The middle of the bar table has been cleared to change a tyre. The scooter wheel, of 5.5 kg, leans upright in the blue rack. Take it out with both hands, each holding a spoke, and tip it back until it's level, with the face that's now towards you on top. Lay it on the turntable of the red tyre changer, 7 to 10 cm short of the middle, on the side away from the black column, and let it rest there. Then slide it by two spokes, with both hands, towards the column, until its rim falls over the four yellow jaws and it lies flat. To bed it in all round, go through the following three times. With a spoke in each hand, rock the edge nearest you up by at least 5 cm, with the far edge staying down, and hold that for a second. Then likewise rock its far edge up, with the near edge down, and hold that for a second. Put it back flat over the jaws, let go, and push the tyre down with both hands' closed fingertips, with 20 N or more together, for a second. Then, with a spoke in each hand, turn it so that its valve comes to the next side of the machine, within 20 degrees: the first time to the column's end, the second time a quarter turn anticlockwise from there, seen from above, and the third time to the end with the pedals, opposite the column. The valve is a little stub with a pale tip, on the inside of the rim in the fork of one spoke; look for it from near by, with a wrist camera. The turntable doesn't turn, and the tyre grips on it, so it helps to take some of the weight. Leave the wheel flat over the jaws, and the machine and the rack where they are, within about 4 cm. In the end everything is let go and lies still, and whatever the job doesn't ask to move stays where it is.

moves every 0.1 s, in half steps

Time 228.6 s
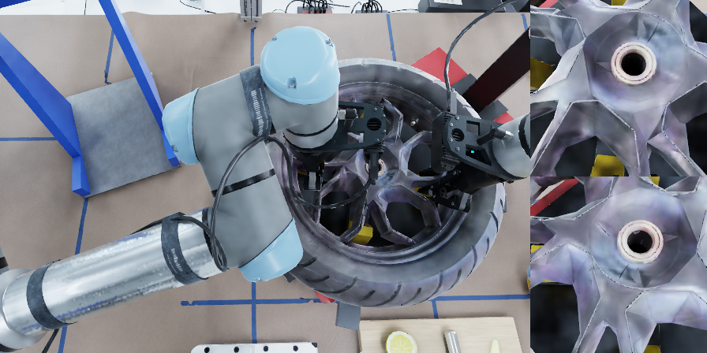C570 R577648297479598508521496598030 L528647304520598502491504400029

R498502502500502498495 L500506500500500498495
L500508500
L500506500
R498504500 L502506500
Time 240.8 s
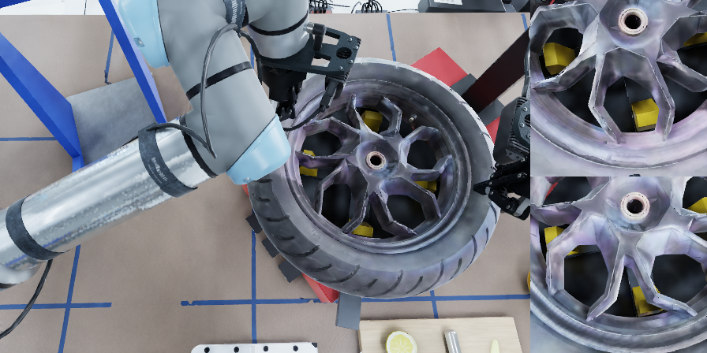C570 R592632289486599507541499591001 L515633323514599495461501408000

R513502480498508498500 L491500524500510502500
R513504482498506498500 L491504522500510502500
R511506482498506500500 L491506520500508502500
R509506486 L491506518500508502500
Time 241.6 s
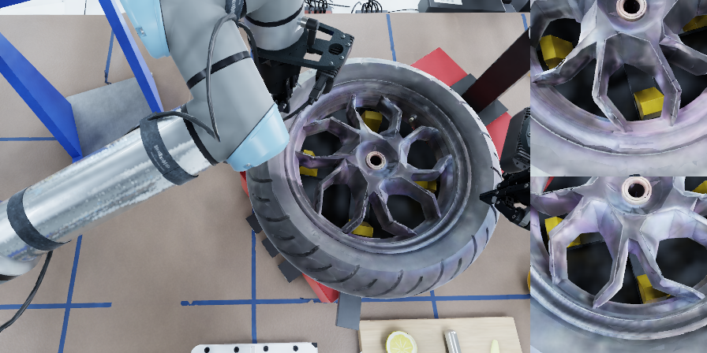C570 R595634286487599506545500589001 L513634327512599494455500411000

R506510496 L494510500
R506510496 L492512500
R506508498 L494510500
R506506498 L496510498
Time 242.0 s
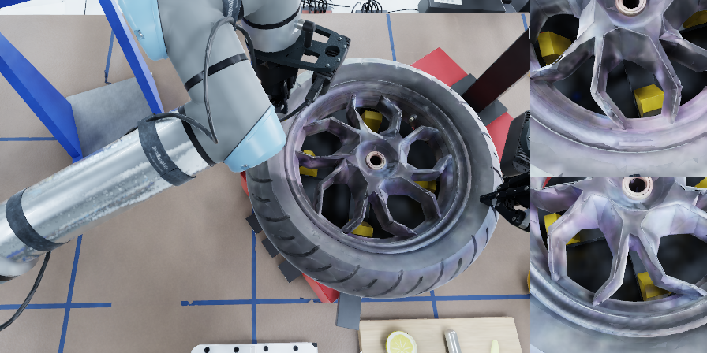C570 R595635285487599506545500589001 L512636328512599494455500411000

R504506498 L496508498
R504506498 L498508496
R504506498 L498508498
R504506498 L496508496
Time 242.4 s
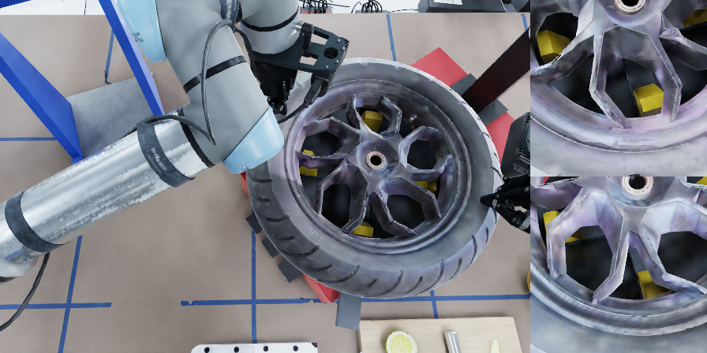C570 R596636285487599506545500589001 L512636327512599495455501411000

R504506498 L496510496
R504506498 L494512496
R504506498 L494512496
R506508498 L494514496
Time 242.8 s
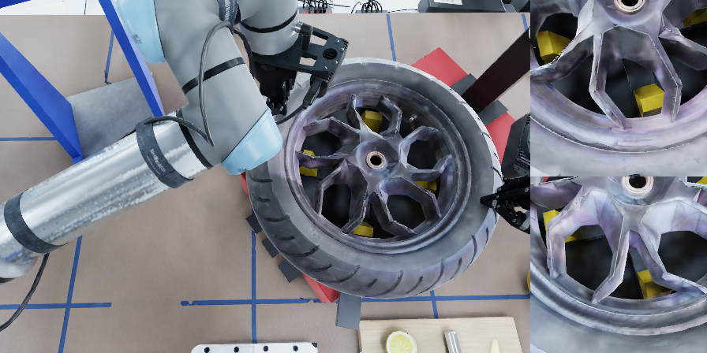C570 R596636285487599507545500589001 L512636327513599495455501411000

R506508498 L492516496
R508510498 L492516494
R508508498 L492516496
R508508498 L492514496
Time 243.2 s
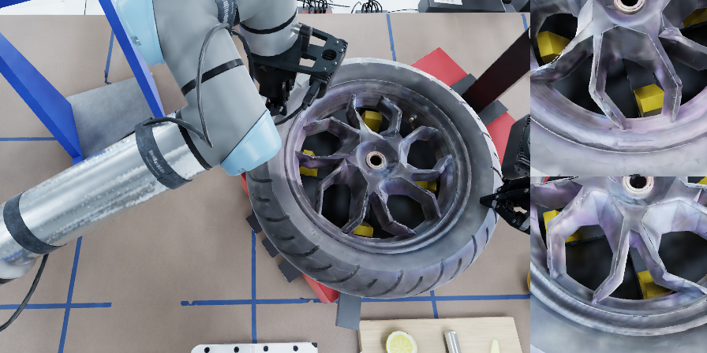C570 R596636285486599507544500590001 L512637327513599495455502411000

R508508498 L492514496
R506506498 L492514496
R506506498 L492514496
R506506498 L492514496
R506506498 L492514496
R506506498 L492514496
R506506498 L492514496
R506506498 L492514496
R506506498 L492514496
R506506498 L492514496
R506506498 L492514496
R506506498 L492514496
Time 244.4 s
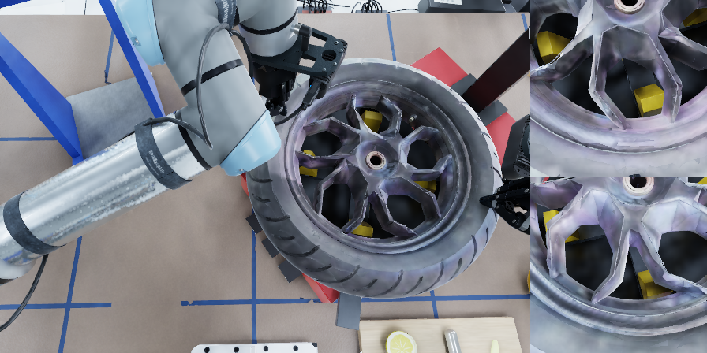C570 R596636285486599507544500590001 L512637327513599495455502411000

R506506498 L492514496
R506506498 L492514496
R506506498 L492514496
R506506498 L492514496
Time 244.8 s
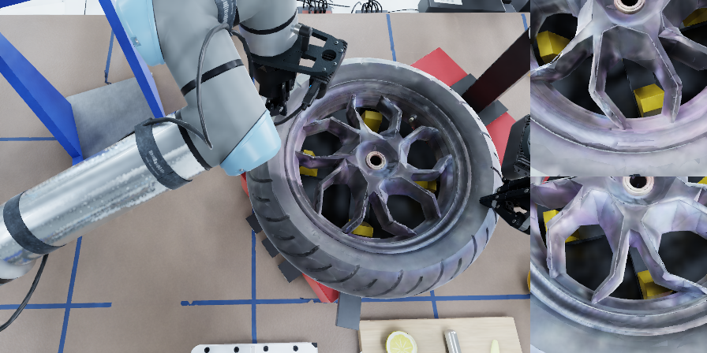C570 R596636285486599507544500590001 L512637327513599495455502411000

R506506498 L492514496
R506506498 L492514496
R506506498 L492514496
R506506498 L492514496
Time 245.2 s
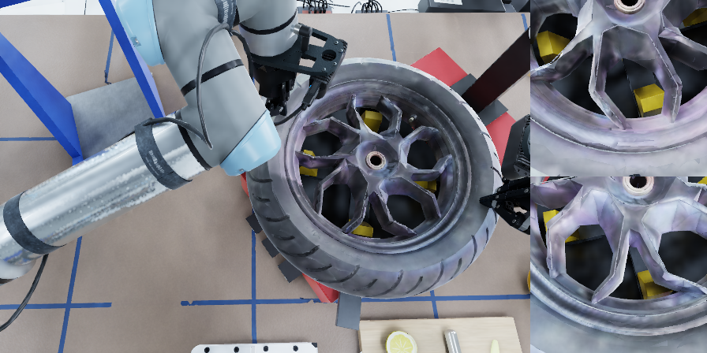C570 R596636285486599507544500590001 L512637327513599495455502411000

R506506498 L492514496
R502498500 L496504498
R496490502 L502494500
R492482502498502496529 L506486502498498504529
R488476504500502498529 L510476504498498502529
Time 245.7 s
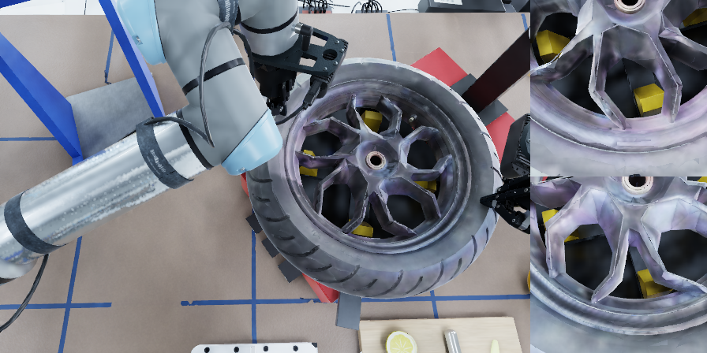C570 R596636285487599506545500589001 L512637327512599495455501411000

R480474505500502500529 L518472507498502502529
R474474505500504500529 L528470509498506500529
R468482503502506502517 L534476511498510498520
R466488501502510502500 L538484511498514498506
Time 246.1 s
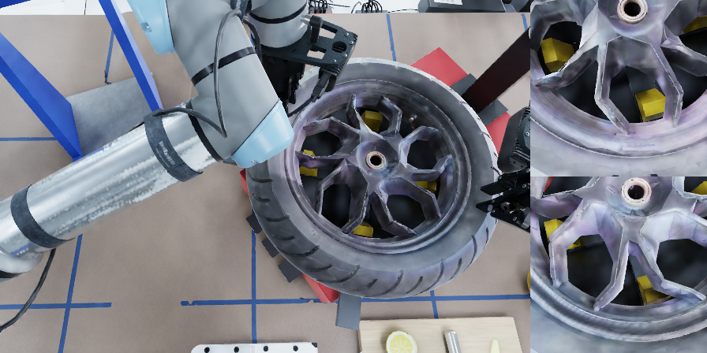C570 R593633285487599507546500589029 L515634328512599494453500412029

R464494501502512502500 L540490509498516496500
R462498499502512504500 L544496508498518496500
R462500501502514504500 L544498506498520496500
R462502501502514504500 L546500504498522496500
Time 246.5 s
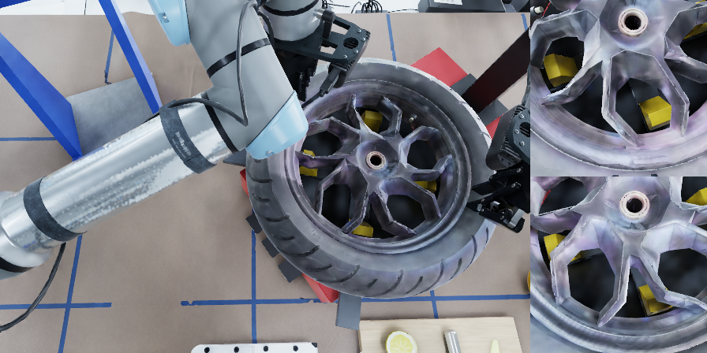C570 R589633286487599508551500586029 L519633329513599492447500415029

R460502501502514504500 L548502500498522496500
R460502503502514504500 L548502496498522496500
R460504503502514504500 L548502494498522496500
R460504505502514504500 L548502494498522496500
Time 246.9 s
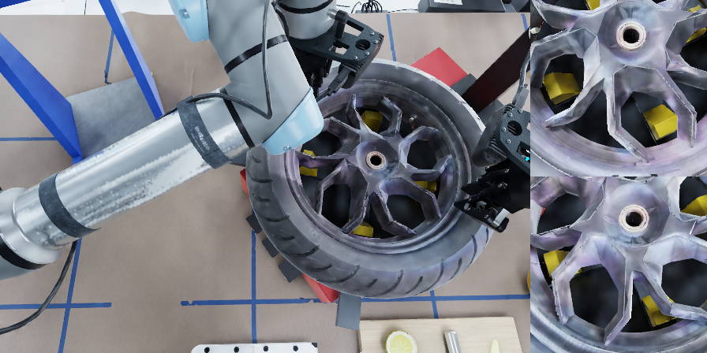C570 R585633286486598510556500583029 L525634329513599490440500420029

R462506505502514504500 L548504492498522496500
R462506507502516504500 L548504490498522496500
R462508507502516504500 L546506488498522498500
R462510509502516504500 L546508486498522498500
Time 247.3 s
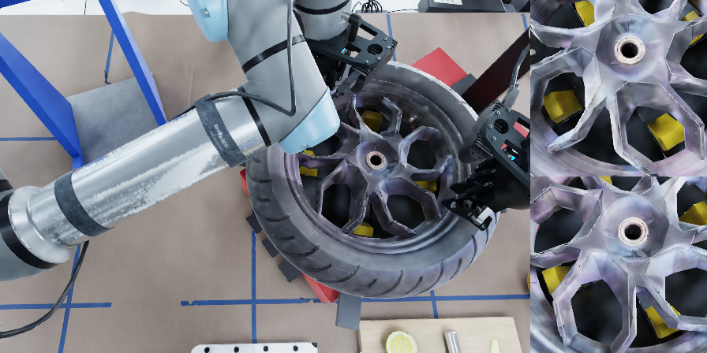C570 R581634287485598511561500580029 L529635328514598488434500425029

R464514509502514502500 L542512487498522498500
R466518511502512502500 L539516485498520498500
R470524511502510502500 L533524485498516498500
R476530511502506502500 L528528487498512498500
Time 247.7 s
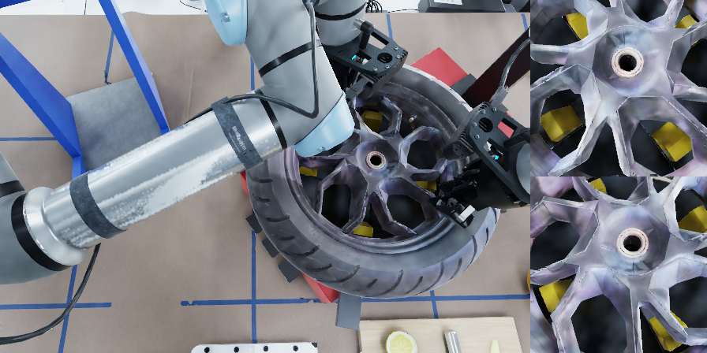C570 R576636288485598513565500576029 L534637327513598486427500432029

R482526507 L520524489498508498500
R488526506 L516524491
R490526504 L512524494
R492526504 L510522494
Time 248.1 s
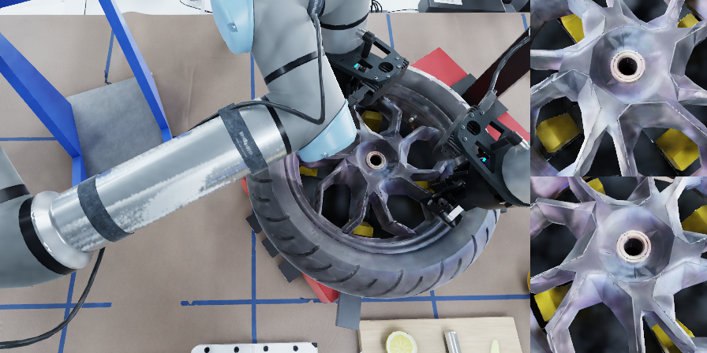C570 R575640289484598514566500575029 L536640326513598485425500433029

R494526504 L508522494
R494524504 L508522494
R496524504 L506522496
R496522502 L504522496
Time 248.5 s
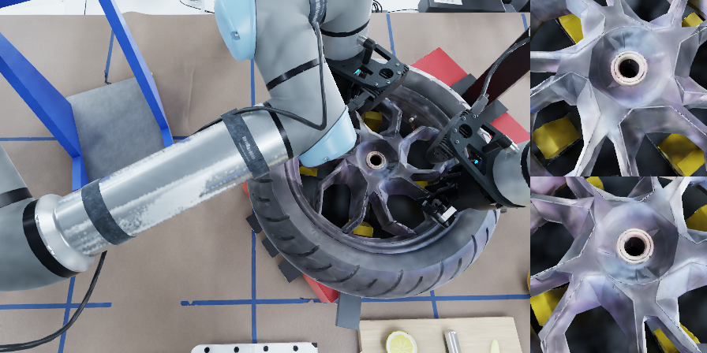C570 R574643289484598514566500575029 L537643325514598485425500434029

R496520502 L502522496
R496518502 L502522496
R498516502 L502520496
R498514502 L502518496
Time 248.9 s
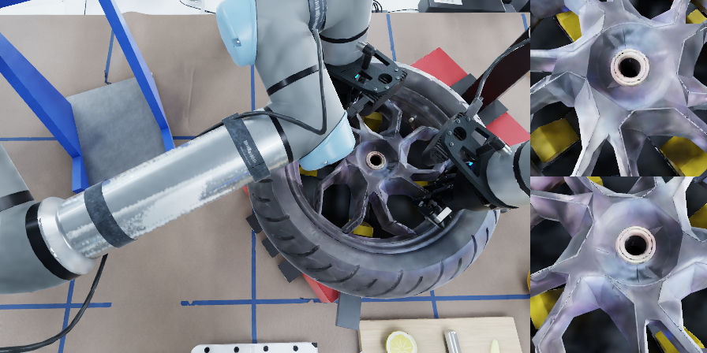C570 R574645290484598514566500575029 L537645325514598485425500434029

R498514502 L500516498
R498512502 L500516498
R498510500 L500514498
R498510500 L500512498
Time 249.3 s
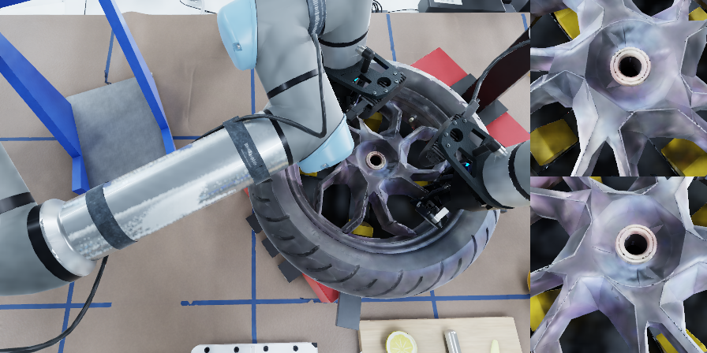C570 R574646290484598514566500575029 L537646325514598485425500434029

R498508500 L500512498
R498508500 L500510498
R498508500 L500510498
R498508502 L500510498
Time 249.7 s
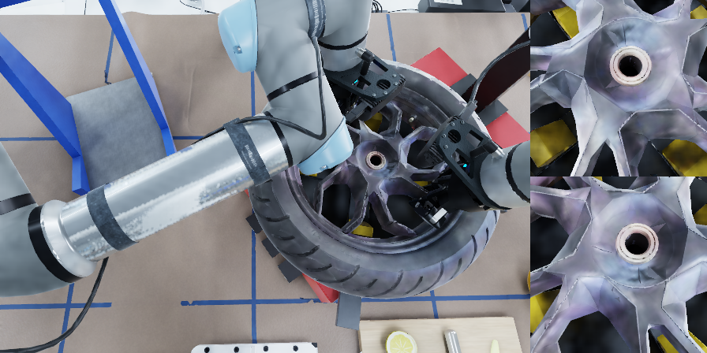C570 R573647290484598514566500575029 L537647324514598485425500434029

R498508502 L500512498
R498508502 L500512498
R498508502 L500512498
R498508500 L500512498
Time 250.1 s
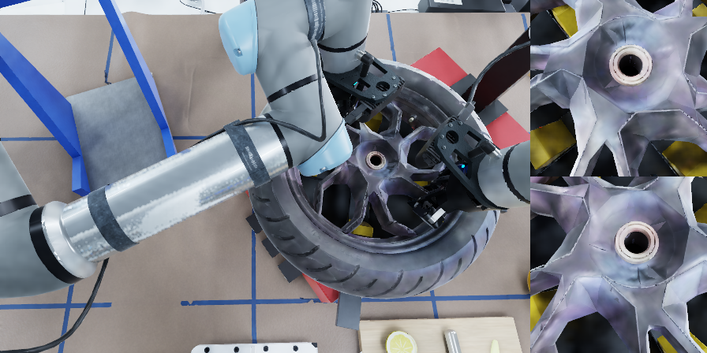C570 R573648290484598514566500575029 L537648324514598485425500434029

R498508500 L500510498
R498508500 L500510498
R498506500 L500508498
L500506498
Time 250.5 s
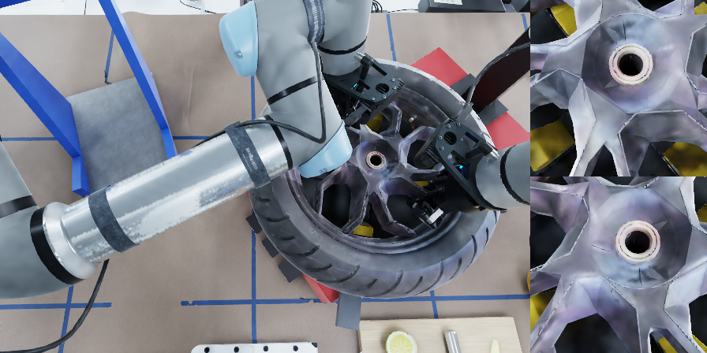C570 R573649290484598514566500575029 L538649324514598485425500434029

L500504498
hold
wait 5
R498500502500500500495 L500502502500500500495
R498502502500500500495 L500504502500498500495
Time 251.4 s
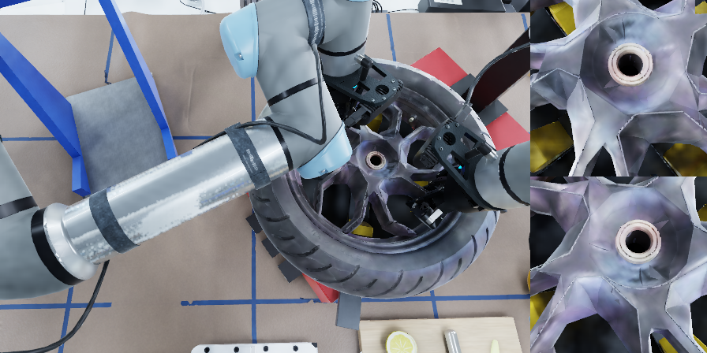C570 R573650290484598514566500575029 L537650324513598485425500434029

R498504502500500500495 L502506502500498500495
R498504502 L502504502
R500506502500500500495 L502506502500498500494
R500506500 L502504502
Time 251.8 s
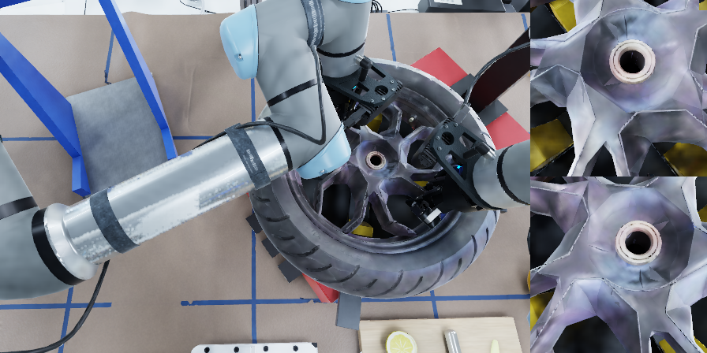C570 R573650290484598514566500575024 L537651324513598485426500433024

R500502500500500500493 L502500502500500500493
R500500500500500500493 L504498500500500500493
R500498500500500500492 L504496500502500500492
R500498500500500500493 L504494500502500500493
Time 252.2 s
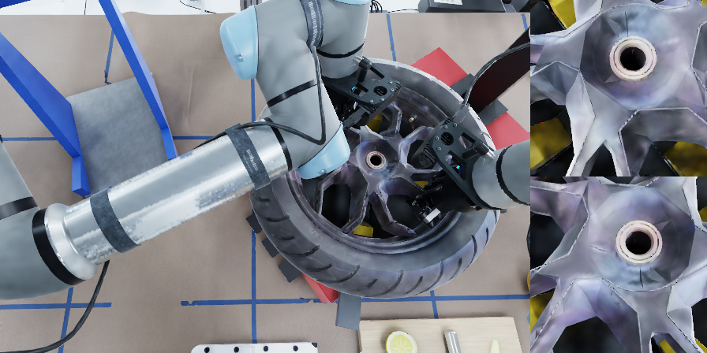C570 R573650290484598514566500575018 L537651324513598485426499433018

L504494500502500498495
L504494500
L502496500
L500498500
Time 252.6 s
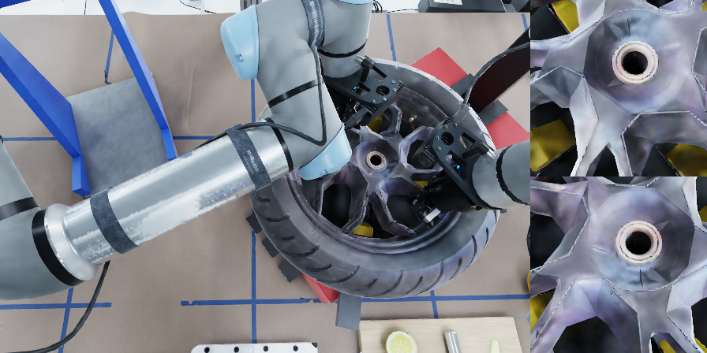C570 R573650290484598514566500575014 L538650324514598486426500433014

R500500500500500500486 L498502500498500500486
R500500500500500500486 L498502500498502500486
R500500500500500500486 L498502500498502500486
hold
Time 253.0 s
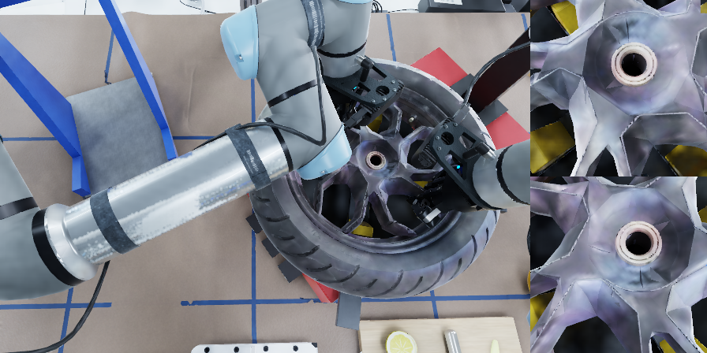C570 R573650290484598514566500575014 L538650324514598485426500433013

L498502502500500500487
L498502502500500502487
L498502502500500502487
hold
hold
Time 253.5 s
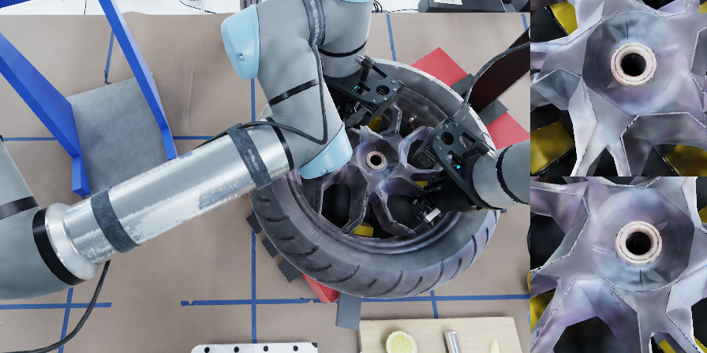C570 R573650290484598514566500575014 L538650324514598485425500433013

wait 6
L500498502
R498498500 L502496502
R498496500 L504492502
R498494500 L506490502
R496494500 L506488504
R496492500 L508486504
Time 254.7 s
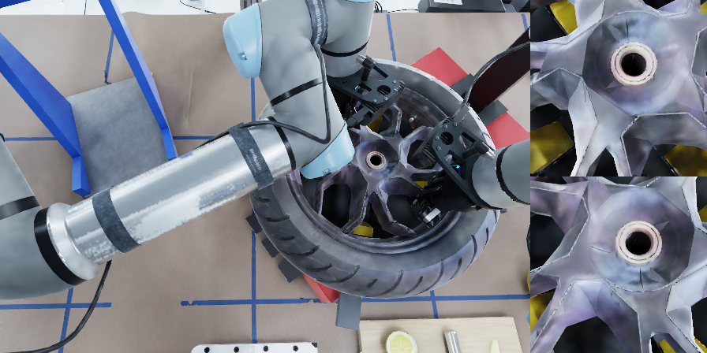C570 R573650290485598514566500575014 L538650324513598485425499433013

R496490502 L508484504
R496488502 L506482504
R496484502 L506478504
R496482502 L506476504
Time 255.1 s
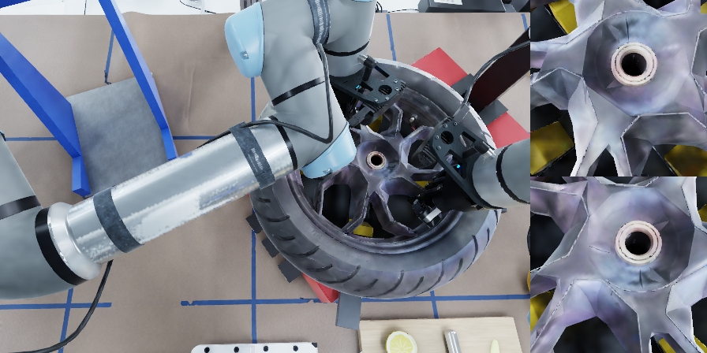C570 R573649290485598513566500575014 L538650324512598484426499433013

R496480502 L506474504
R496480502 L506472504
R496480502500498502490 L506470504502498498490
R496478504500496502490 L504470504
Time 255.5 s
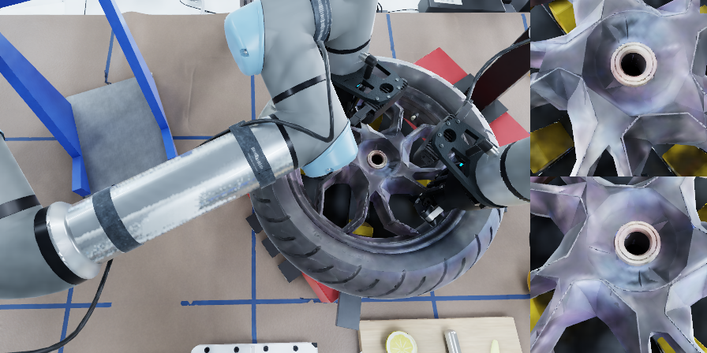C570 R573648290485598513566500575014 L538649324512598484426499433013

R496478504500494502490 L504470502502494498490
R498478506502492502490 L502470502502492498490
R498478508502488502490 L498474498502488498490
R500480510502486502490 L496478496500486498490
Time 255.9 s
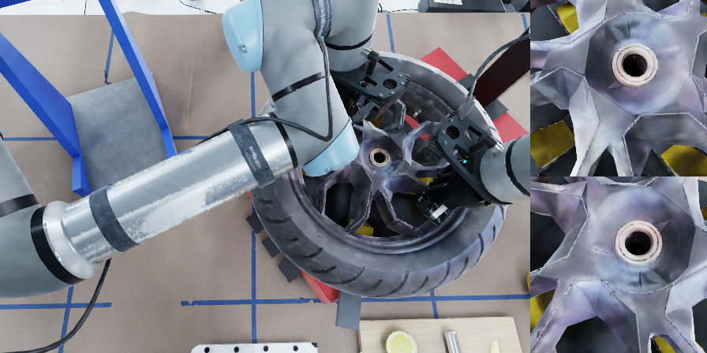C570 R574647291485598513565500576014 L538646324513598485427499431013

R503482514502482502490 L494482492500482498490
R505484516502478502490 L492484490500480498490
R505488520502474502490 L490486486500476498490
R507492522500470502490 L487488484502472498490
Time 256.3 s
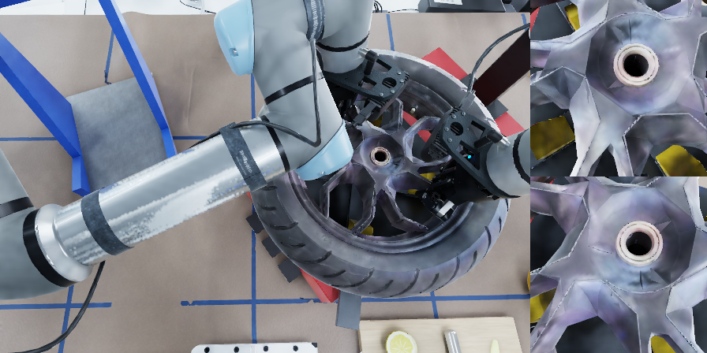C570 R575645292484598512558500582014 L537645322514598486434499425013

R509494526500466502490 L485492479502468498490
R511494530500462502490 L485494475502464498490
R511494534500458502490 L485494471500458498490
R511494538502454502490 L485494469500456498490
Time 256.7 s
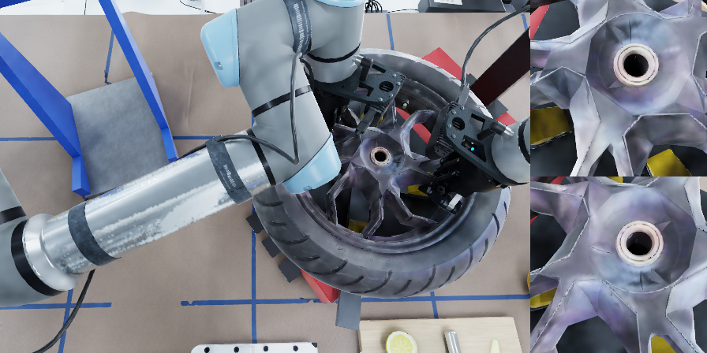C570 R577645295482598508545500589014 L534645319516598489445499416013

R509494540502452502490 L485492467500454498490
R508494542502450502490 L487492464500452498490
R506494542502450502490 L489492462502452498490
R504494544500450502490 L491492462502450498490
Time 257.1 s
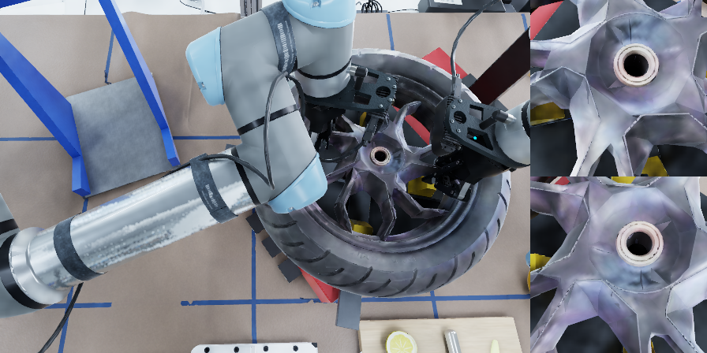C570 R578645300481598505526500597014 L532645315518598492463499407013

R502494544500450502490 L493492460502450498490
R500494544500450502490 L495492460500450498490
R498494544500450502490 L496492458500450498490
R496494544500450502490 L498492458500450498490
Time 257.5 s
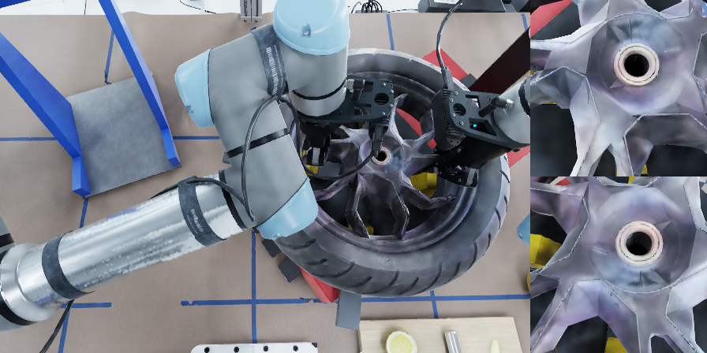C570 R579645305480598501506501600014 L531645311519598496483500401013

R492494544500450502490 L500492458500452498490
R490494544500450502490 L502492458502452498490
R488494544500450502490 L506492458502452498490
R486494543500450504490 L508492458502452498490
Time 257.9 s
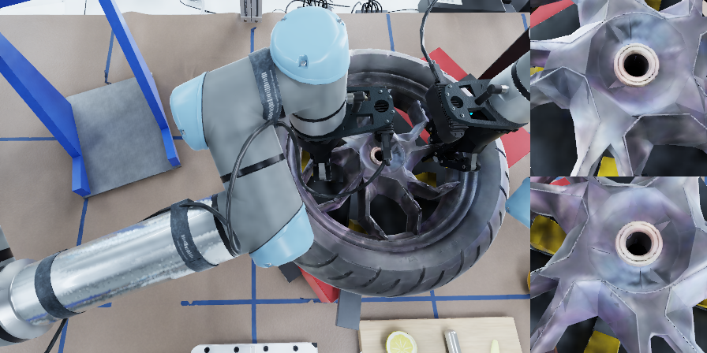C570 R579645310481598496485501599014 L530645306519598501504500400013

R487492532502460504490 L509490468500462498490
R485492531502462504490 L511490470500464498490
R485492529502466502490 L511490474500468498490
R485494523500472502490 L509492480502474498490
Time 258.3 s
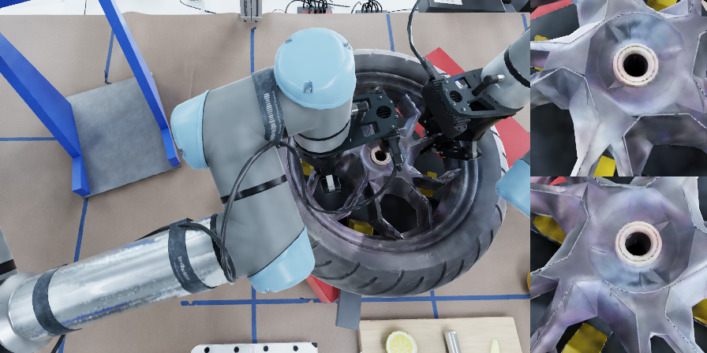C570 R578645314481598494471500596014 L531645302519598503518500402013

R485494523500472502490 L509492480502474498490
R485494521500472502490 L509492480502474498490
R487494516500478502490 L509490484502480498490
R487494516500480502490 L509492486502480498490
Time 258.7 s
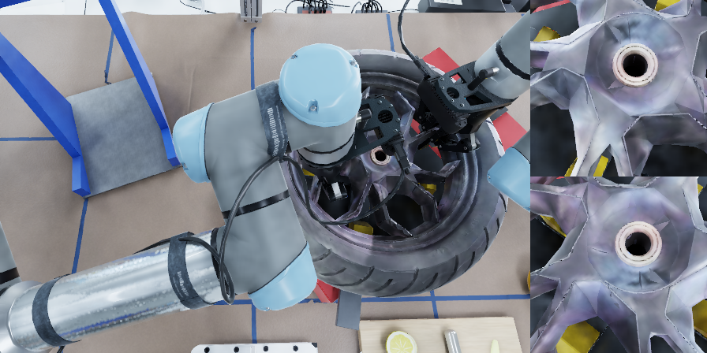C570 R577645316482598491460501592014 L532645299518598506530500405013

R487496514500482502490 L510494488502482498490
R487498514500484502490 L510496490500484498490
R486502512500484502490 L510500490500486498490
R488504510500488502490 L508502494500490498490
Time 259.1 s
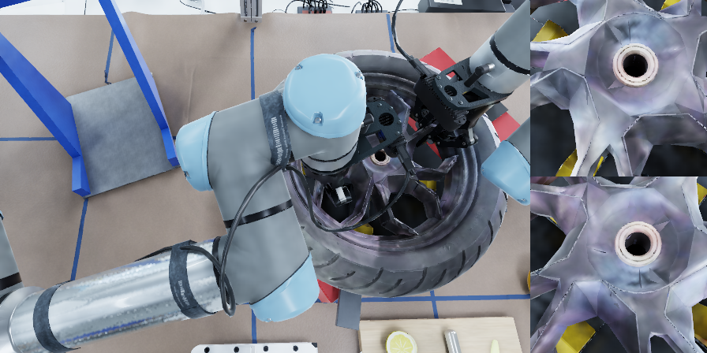C570 R577645318482598490454501589014 L532645298518598507536500407013

R488506508500490502490 L508504496502492498490
R490504504500494502490 L506502498
R492506502 L506504500
R492506502 L504504500
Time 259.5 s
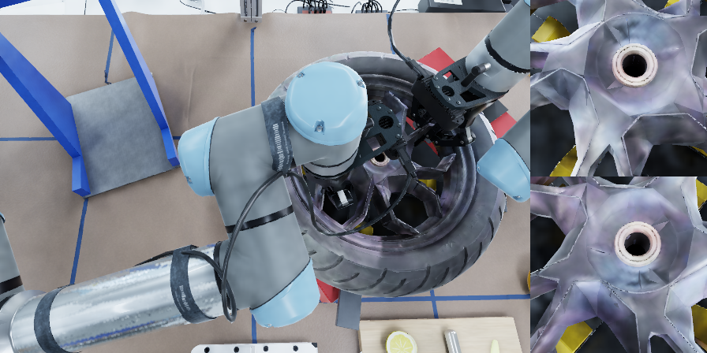C570 R576647318483598489451501587014 L532647297517598508539500408013

R492506502 L504504502
R492504500 L504502502
R494504500 L504502502
R494504500 L504502502
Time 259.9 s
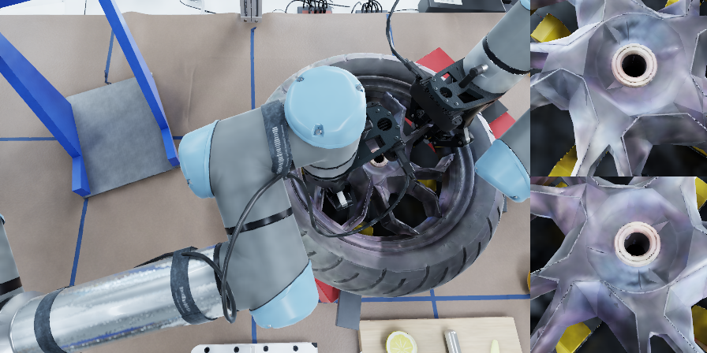C570 R576648319483598489451501587014 L532648297517598508539501408013

R494504500 L506502502
R494504500 L506502502
R494504500 L506502502
R494504500 L504502502
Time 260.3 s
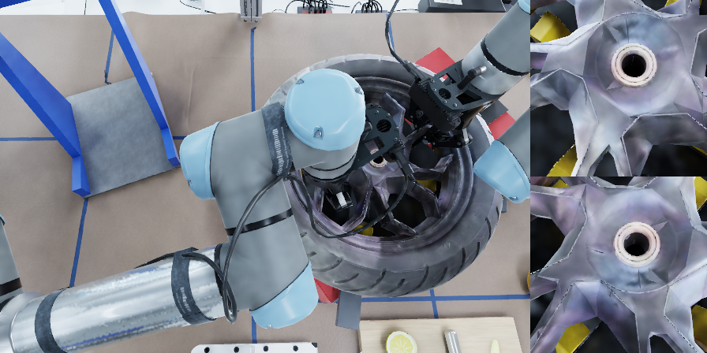C570 R576648319483598489451501587014 L532648297517598508539501408013

R494504500 L504500502
R494504500 L504500502
R496504500 L504500504
R496504500 L506500504
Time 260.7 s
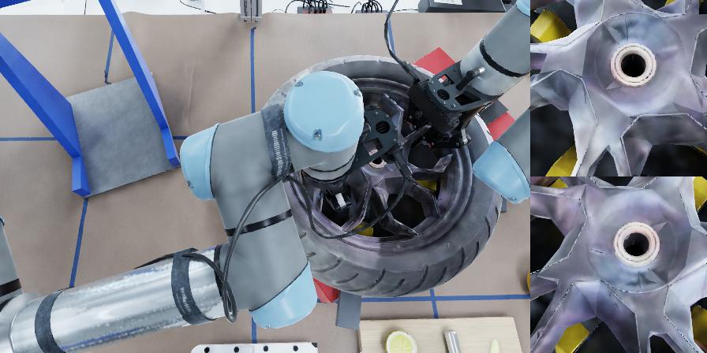C570 R576649319482598489451501587014 L532649297517598508539501408013

R496504498 L504500504
R498504498 L504500502
R498504498 L504498502
R496502498 L504498502
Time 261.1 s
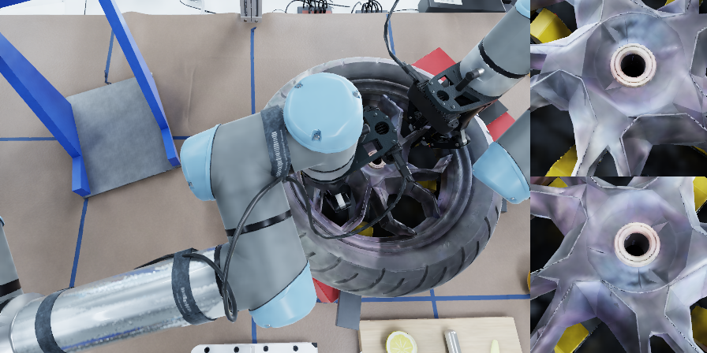C570 R576649319482598490451501587014 L532650297517598508539500408013

L504496502
L504496502
L504496502
L504496502
L504496502
L504496502
L504496502
L504496502
L504496502
L504496502
L504496502
L504496502
R498502498500500500516 L502500502500500498516
R498504498500500500516 L500502502500500498516
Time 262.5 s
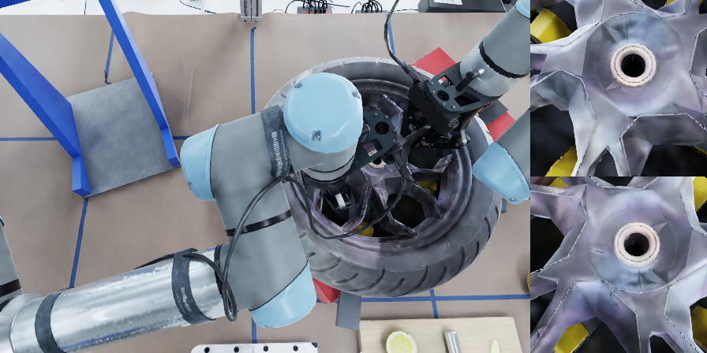C570 R576649319482598490451500587014 L532650297518598508539500408013

R500504498500500500516 L500504502500500498516
R500506496500498500516 L500504500500500498516
R502494498500500500512 L494496500500500500514
R506484500 L490486498
